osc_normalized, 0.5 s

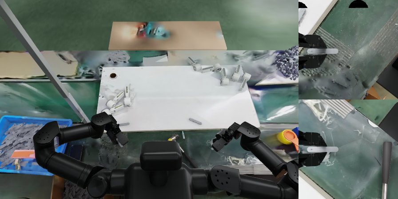R 266 -415 27, -1 0 -100, 78 63 -1, 15. L 302 243 25, -1 0 -100, -62 79 1, 15. Camera -98 33 1222, 52 0 -86, -2 -100 -1

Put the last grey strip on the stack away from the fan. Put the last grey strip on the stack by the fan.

[0.319, 0.234, 0.040, -0.001, -0.005, -0.518, 1.00, 0.280, -0.049, 0.046, -0.002, -0.001, 0.494, 1.00]
